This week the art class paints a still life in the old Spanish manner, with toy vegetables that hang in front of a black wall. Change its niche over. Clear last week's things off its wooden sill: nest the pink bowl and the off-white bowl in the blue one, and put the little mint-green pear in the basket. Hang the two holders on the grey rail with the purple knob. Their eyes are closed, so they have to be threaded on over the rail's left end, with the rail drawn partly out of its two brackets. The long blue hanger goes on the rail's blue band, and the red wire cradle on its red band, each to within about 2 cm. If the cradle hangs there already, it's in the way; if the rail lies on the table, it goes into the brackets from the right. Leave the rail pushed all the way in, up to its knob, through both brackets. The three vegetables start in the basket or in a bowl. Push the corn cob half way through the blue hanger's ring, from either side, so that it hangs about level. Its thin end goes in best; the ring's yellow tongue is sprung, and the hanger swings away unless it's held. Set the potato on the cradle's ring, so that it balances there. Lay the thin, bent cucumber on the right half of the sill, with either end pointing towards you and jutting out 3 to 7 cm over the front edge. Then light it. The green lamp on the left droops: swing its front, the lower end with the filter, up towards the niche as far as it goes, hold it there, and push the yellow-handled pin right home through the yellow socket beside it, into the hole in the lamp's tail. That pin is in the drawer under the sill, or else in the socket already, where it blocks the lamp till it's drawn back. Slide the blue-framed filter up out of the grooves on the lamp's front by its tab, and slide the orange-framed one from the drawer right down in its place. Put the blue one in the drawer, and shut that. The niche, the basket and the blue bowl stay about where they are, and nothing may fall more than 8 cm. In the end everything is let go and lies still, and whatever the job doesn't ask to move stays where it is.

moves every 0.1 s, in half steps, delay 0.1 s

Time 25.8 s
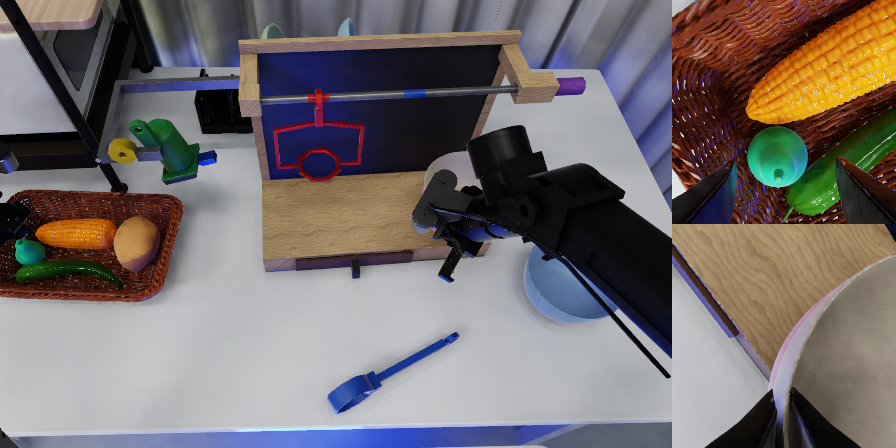C556 R543641343481588544551470581005 L380649343505598520587505452047

L546456462501494514500
L548462463503494514500
L548466459505492514500
L550464459507492514500
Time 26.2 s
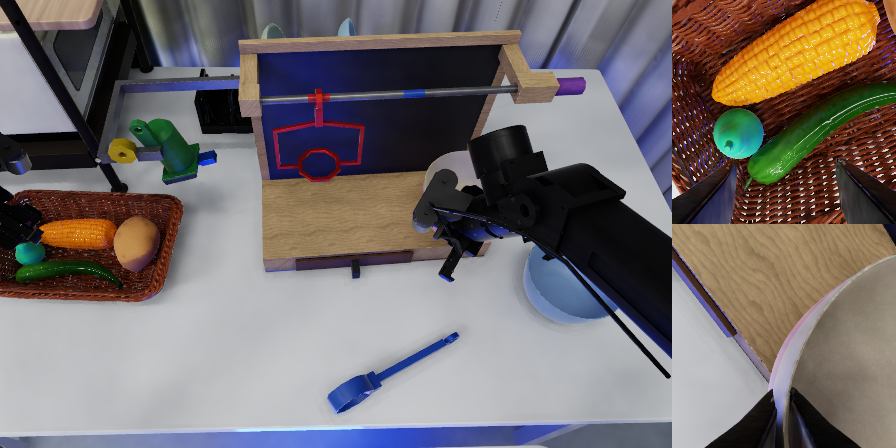C556 R543641343481587545551469581005 L390640337497597522587514453047

L531476476505494510500
L533480480506492508500
L545476476509490511500
L558466471511490513500
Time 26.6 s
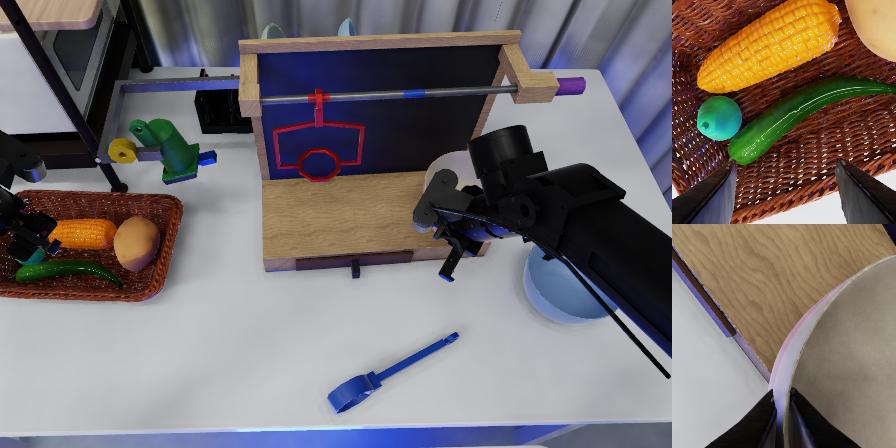C556 R543641343481587545551469581005 L396635332490596526587521456047

L561464483515490513500
L560470493515488511500
L564474498518488509500
L564470502520488507495
